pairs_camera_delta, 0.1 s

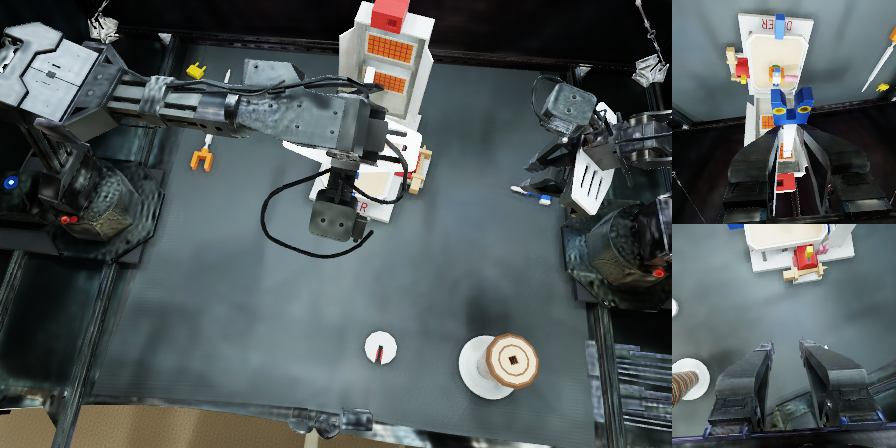R 279 -68 668, -49 10 87, 42 -84 34, 25. L 25 -111 615, 5 -8 100, -98 -19 4, 11. Camera 802, 1 -38 -93

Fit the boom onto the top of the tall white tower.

R: position x=+0 y=+0 z=+0 rotation rx=+0.0 ry=+0.1 rz=+0.0 grip=+1 | L: position x=+3 y=-28 z=-25 rotation rx=+2.3 ry=+3.1 rz=+5.0 grip=-11
